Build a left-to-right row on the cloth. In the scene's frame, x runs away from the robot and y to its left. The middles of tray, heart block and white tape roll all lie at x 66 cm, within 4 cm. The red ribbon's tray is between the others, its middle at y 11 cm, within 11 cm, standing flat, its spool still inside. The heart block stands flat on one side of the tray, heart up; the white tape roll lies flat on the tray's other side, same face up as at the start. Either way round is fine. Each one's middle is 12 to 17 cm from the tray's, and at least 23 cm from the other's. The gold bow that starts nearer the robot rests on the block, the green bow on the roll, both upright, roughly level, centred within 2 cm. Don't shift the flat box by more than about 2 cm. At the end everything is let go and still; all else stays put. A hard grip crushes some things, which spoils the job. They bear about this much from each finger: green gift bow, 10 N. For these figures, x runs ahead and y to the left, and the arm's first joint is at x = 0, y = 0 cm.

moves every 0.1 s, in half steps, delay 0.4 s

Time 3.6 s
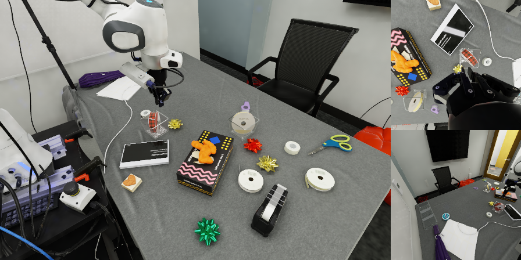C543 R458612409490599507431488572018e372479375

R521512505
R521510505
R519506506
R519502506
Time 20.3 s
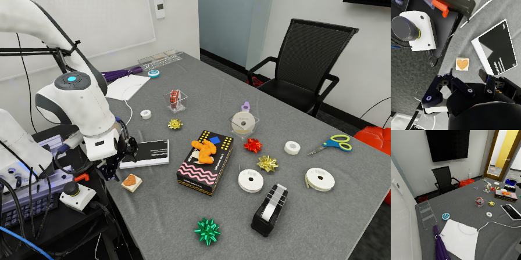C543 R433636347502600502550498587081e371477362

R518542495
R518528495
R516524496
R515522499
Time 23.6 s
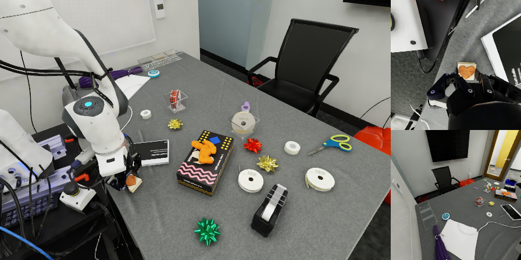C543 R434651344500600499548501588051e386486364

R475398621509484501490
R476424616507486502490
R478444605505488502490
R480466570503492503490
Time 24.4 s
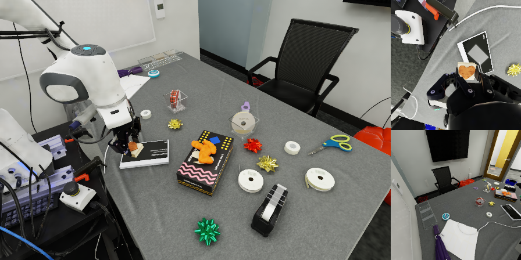C543 R437625366501600500532499595051e360474360

R497488570497488503490
R501490575497488503490
R503490587497486503490
R501494570498490505490
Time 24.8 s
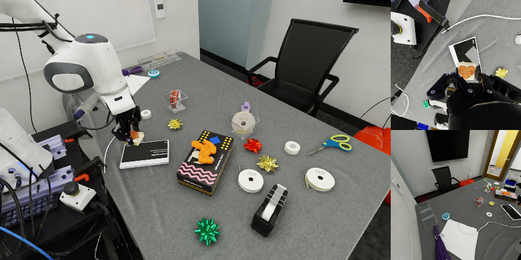C543 R437622377502600501525499597051e358473360

R502500572498490505490
R505504575498488505490
R508508587496484506490
R505510569496488506490
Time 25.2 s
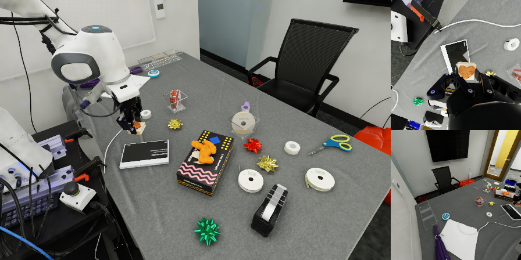C543 R437620388502600501517498599051e357473362

R508512572495486504490
R509514574495484504490
R509512586495480504490
R507512568496486506490
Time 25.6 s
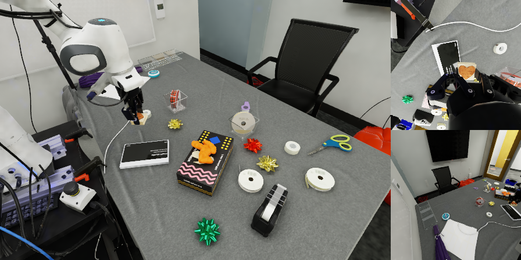C543 R438619398502600502511498599051e358474365

R506512573496484506490
R508512576496482506490
R510512588498480505490
R507512570497484503490
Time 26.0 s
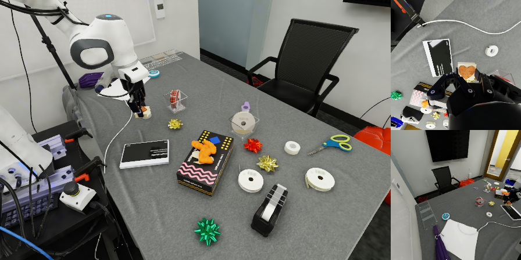C543 R439619411502600501502499600051e361475371

R508514572495484504490
R508514576495482504490
R508514589496480506490
R506514571496486506490
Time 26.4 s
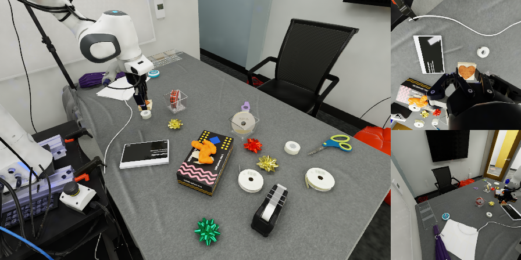C543 R440619423502600502493498600051e363476376

R507514574496486506490
R508516578495484504490
R509514591495480504490
R506514573497484503490
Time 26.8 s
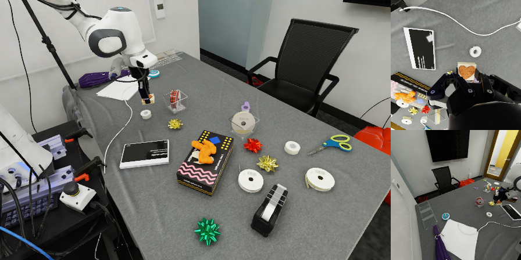C543 R441619434502600502485499599051e366478381

R507516574495484504490
R508516578496484506490
R509516591496482506490
R506516573497486503490
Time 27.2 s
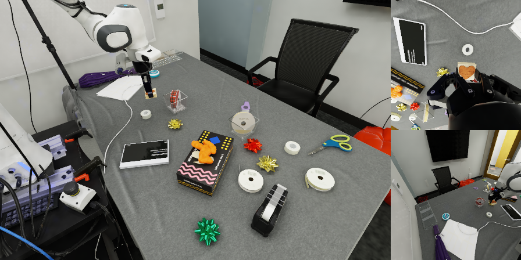C543 R442619443502600502477499597051e368480386

R506518577497486503490
R507518581495484504490
R507516591495482504490
R506516573495486504490
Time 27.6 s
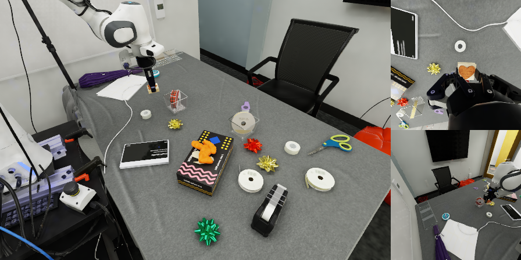C543 R444619456502600502469499595051e370484392

R507526574495486504490
R510536577495484504490
R512542587495482504490
R509538569495488504490
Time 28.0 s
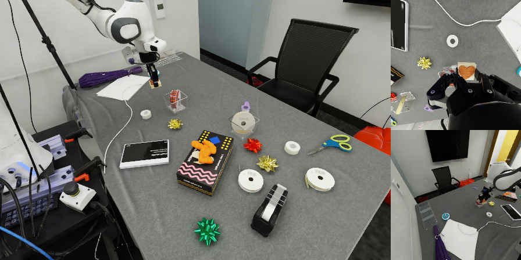C543 R444619468502600502462499592051e373488397

R507556564494488502490
R507572557494486502490
R506584560494484502490
R507600553494484502490
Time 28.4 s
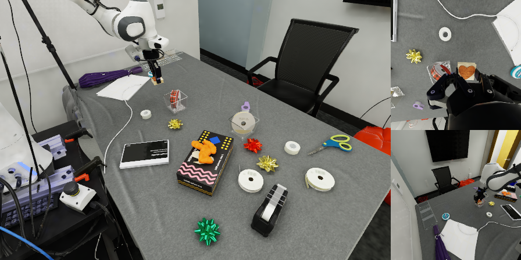C543 R446621478501600502455498589051e376493403

R508604544496486501490
R509598535496488500490
R510586526497490499490
R508572521499490498490
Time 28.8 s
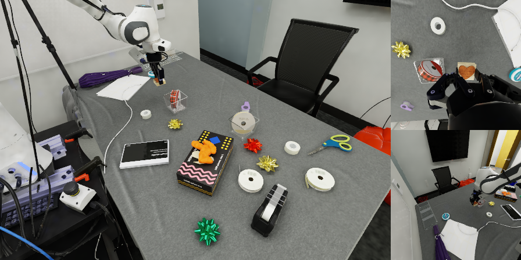C543 R446630486500600502449499586051e379500409

R506560515499492498490
R504544511499494498490
R505538509
R505534509
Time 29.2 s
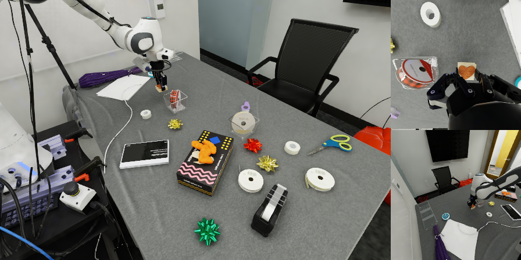C543 R446641489499600500445499584051e383508414

R505536507
R502532506
R502534506
R502534506
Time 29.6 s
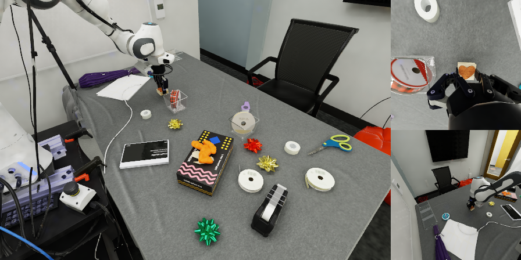C543 R446646489499600500444499583051e384511416

R502532506
R502530506
R502526506
R502522506
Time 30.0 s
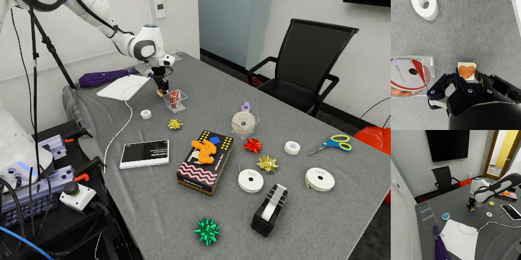C543 R447648490500600500444500583051e384513417

R502518506
R501518504
R501516504
R503512501
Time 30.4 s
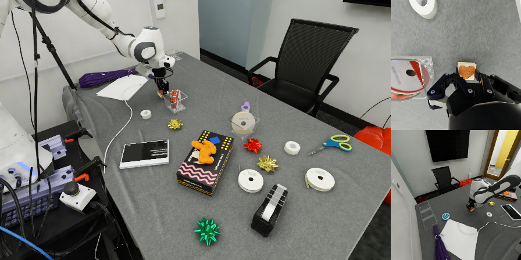C543 R447650490500600500444500583051e385514417

R503506501
hold
hold
hold
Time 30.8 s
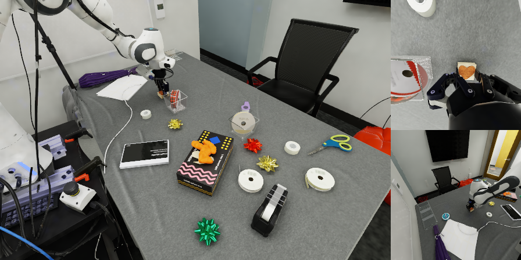C543 R447652490500600500443500582051e385515417

hold
R497498497
R497498497
R499498496
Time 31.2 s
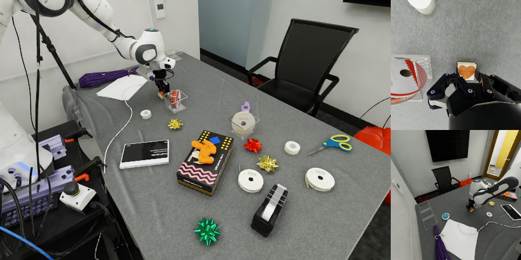C543 R447652491500600500443500582051e386516418

R499498496
R499498496
R497498497
R497498497500500500537
R497498497500500500537
R497498497500500500537
R497498497500500500530
R497496497500500500522
R497496497500500500513
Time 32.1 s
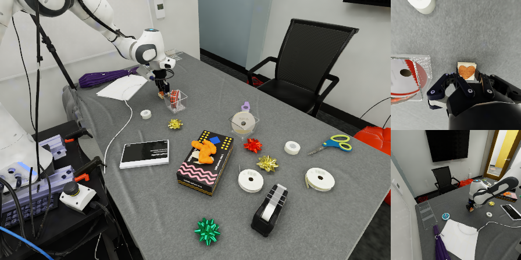C543 R447652491500600500443500582058e386516418

R497474497500500500505
R497452497
R497412497
R495380493498498501500
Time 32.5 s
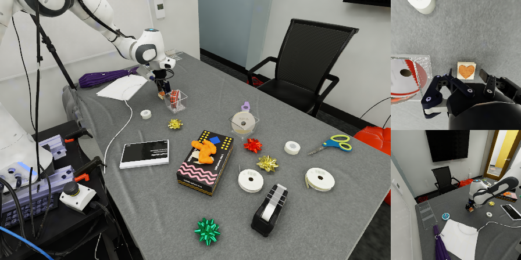C543 R447652491500600500443500582088e385515417

R495366476
R498364460497496503500
R504398432497496503500
R513432410497496503500
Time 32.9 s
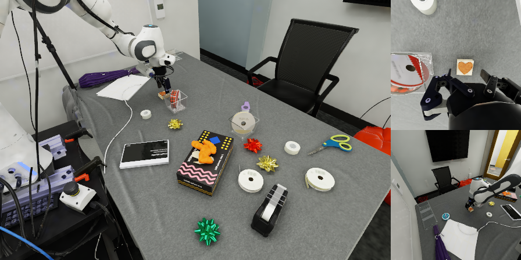C543 R448644492501600501442500582088e384511415

R514464403497494503500
R517486397495492504500
R518494397497492503500
R522496400498492501500
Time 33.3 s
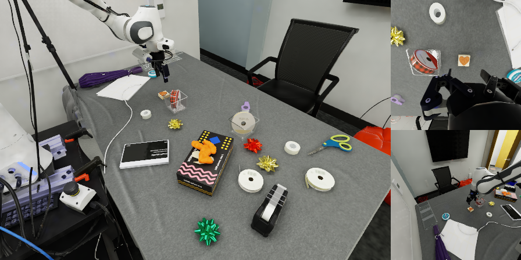C543 R450626487501600502442499582088e381501409

R513496429500494500500
R516494430502494499500
R517494427502492499500
R524494416502492499500
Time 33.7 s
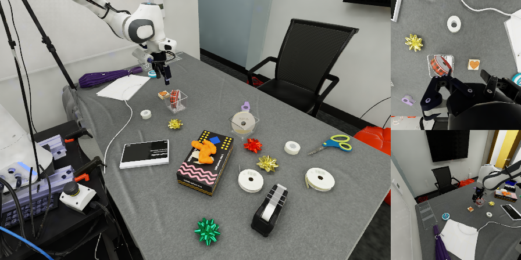C543 R454624472500600499441500581088e381496402

R520494435502494499500
R523494431504494499500
R522494429504494499500
R526494417504492499500
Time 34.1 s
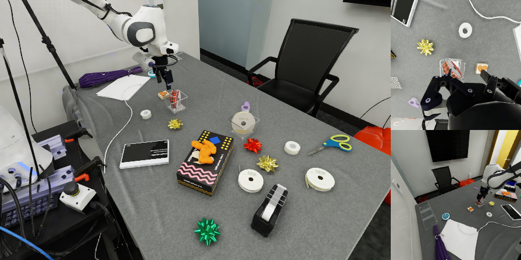C543 R456625461499600499440501580088e381493398

R521494436504494499500
R522494434504494499500
R523496431504494499500
R526498422504494499500
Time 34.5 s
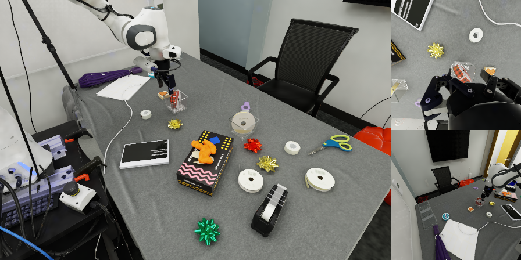C543 R460625450499600499439501579088e382491394

R529504414504494499500
R529508418504496500500
R525508431
R519514448
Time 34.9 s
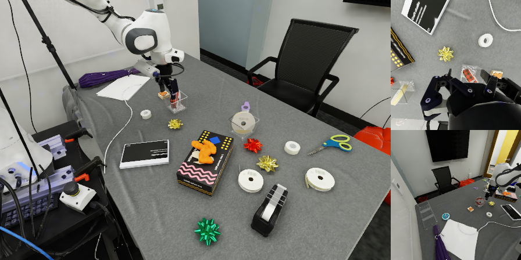C543 R463625439500600498437501578088e382489390

R516516464504496499500
R514518475504496499500
R512514487504496499500
R514516491
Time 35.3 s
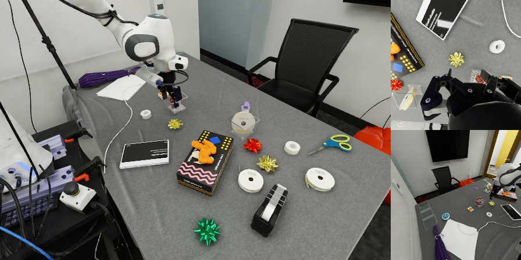C543 R467627427499600498437501577088e384489386

R515520494
R515524494
R516522496
R516522498
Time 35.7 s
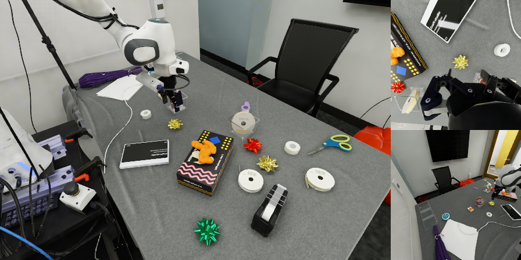C543 R467628423499600498436501577088e384489385

R515522501
R515520501
R516520502
R516516502
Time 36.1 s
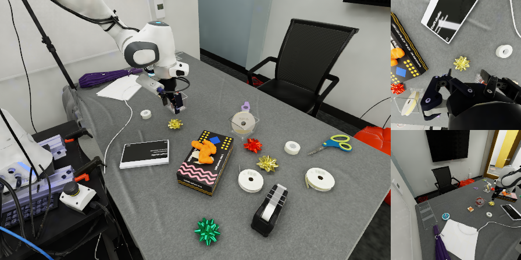C543 R467630422499600498436501576088e385489385

R516512502
R516510502
R515508505
R514508503
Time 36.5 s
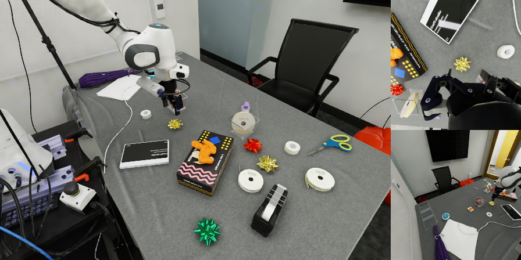C543 R467632422499600498435501576088e386490386

R511506502
R510504503
R508502503
R506500504
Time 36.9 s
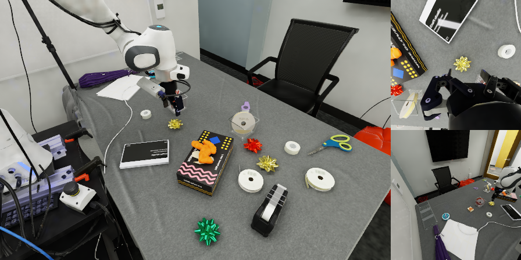C543 R467633422500600499435500576088e386490386

R503498503
hold
hold
R496500500
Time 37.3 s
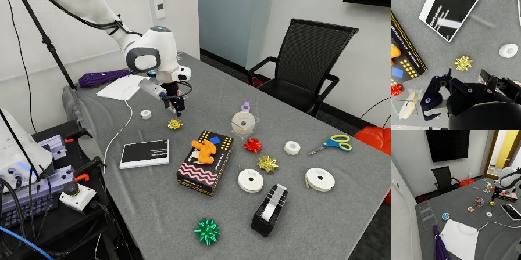C543 R469633422500600500435500576088e387491386

R496500500
R496500500
R496500500
R496500500
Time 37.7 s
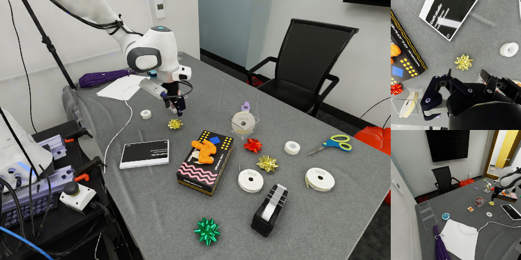C543 R469633422500600500435500576088e388492387

R496500500
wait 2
R497518499
R496538500
R498560501
R501570504
R507568506
R510560509
R513548512
R514538514505498496500
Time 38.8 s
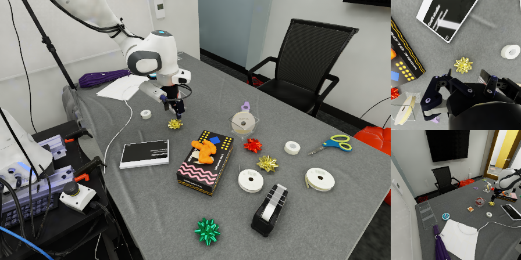C543 R467639421498600499435500576088e390494388

R514524514505498496500
R514520514505498496500
R513518512505498496500
R512518510505498496500
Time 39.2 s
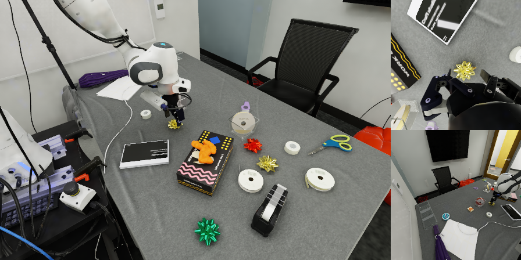C543 R467647421498600498436501576088e393498390

R512520510505498496500
R511520511505500496500
R511516511505500496500
R511514511
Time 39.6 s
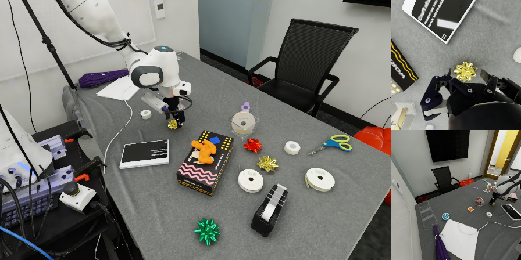C543 R467650421498600498435501576088e395500391

R512510510
R512506510
R511504511
R511502511
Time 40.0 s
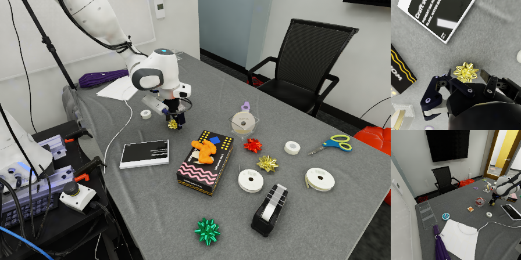C543 R467652421499600498435501576088e395501392

R511502511
R509502507
R506502504
R504502500
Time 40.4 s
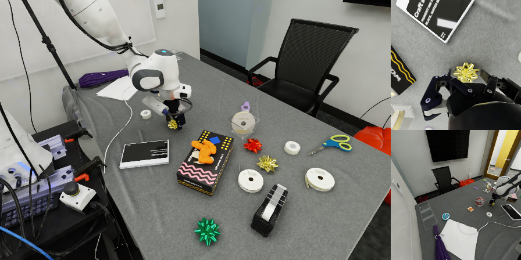C543 R467653421499600498435501576088e396502392

hold
hold
hold
hold
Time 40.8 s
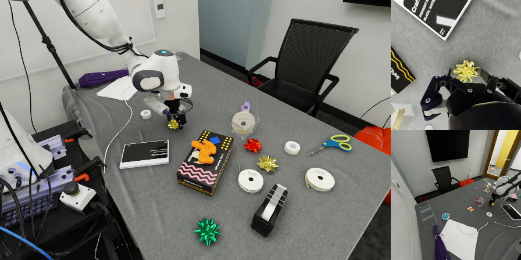C543 R469653422500600500435500576088e397502391

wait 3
R497498499500500500460
R498498501500500500460
R498498501500500500460
R498498501500500500460
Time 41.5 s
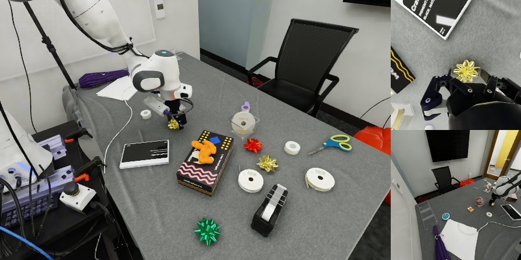C543 R469653422500600500435500576088e397502391

R498498501500500500460
R498498501500500500460
R498474501500500500460
R498452501500500500460
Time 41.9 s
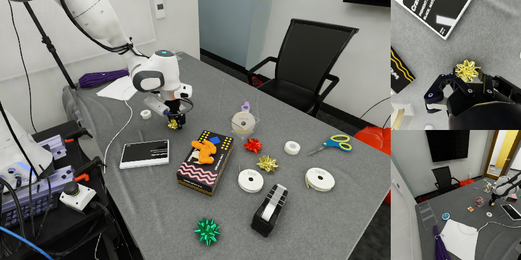C543 R469653422500600500435500576058e397502391

R496408506500500500460
R489370511
R473348532
R462342547
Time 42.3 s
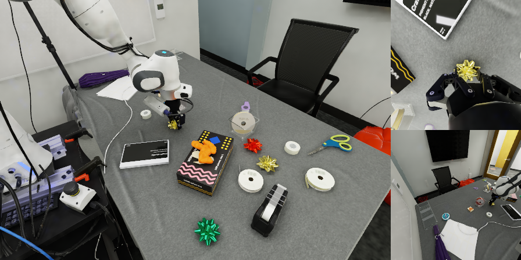C543 R469652423501600500435500576057e396501391

R450376560495502504490
R447414563493502503490
R450446564493502503490
R462472540493504503490
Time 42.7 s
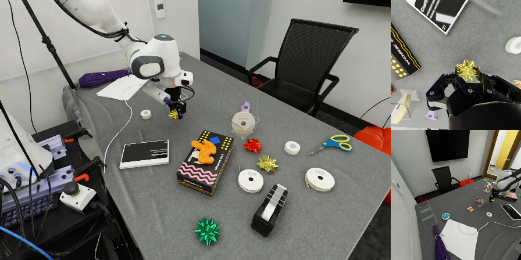C543 R471634429501600503434499575057e390494389

R468486544493504503490
R472490551492504501490
R472492566492504501490
R476494556492504501490
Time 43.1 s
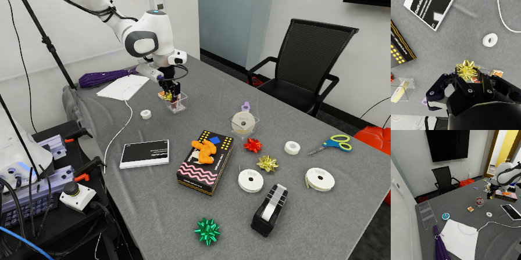C543 R464623442501600504434498575057e382489389

R479500562492504501490
R480504565492504501490
R479504574492504501490
R484504560492504501490
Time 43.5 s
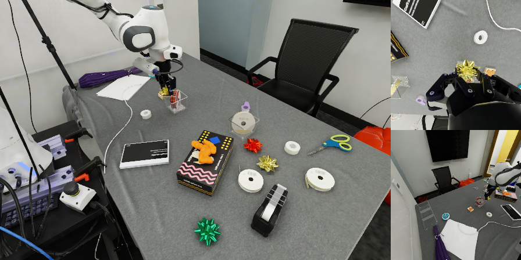C543 R459622451501600504434498575057e381489392

R485506561492504501490
R484506566492504501490
R482506575492504501490
R487506561492502501490
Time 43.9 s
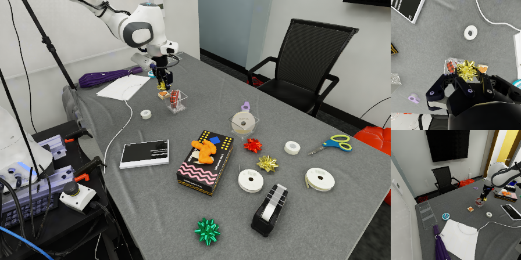C543 R455622463500600504434497575057e380491396

R487518563491502499490
R487530563491504499490
R486540570491504499490
R489536556491504499490
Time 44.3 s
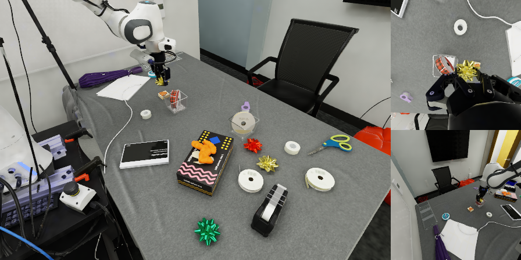C543 R451622474500600504434497575057e380494400

R494550545491504499490
R499562537491504499490
R499570532491504499490
R503572525493504498490
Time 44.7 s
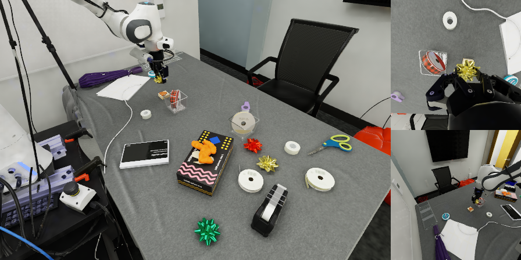C543 R449625483500600504434497575057e381497405

R507566519492504497490
R511554513494502496490
R512538508496502495490
R511530506496502495490
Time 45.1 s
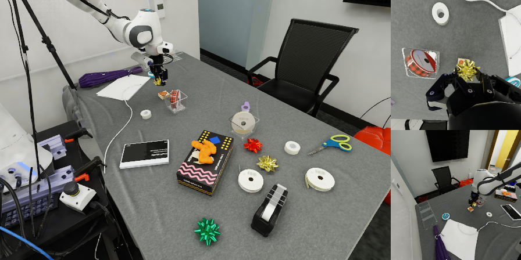C543 R446633489498600503435497576057e382503410

R510524505496502495490
R510524503496502495490
R510520503496502495490
R509522501496502495490
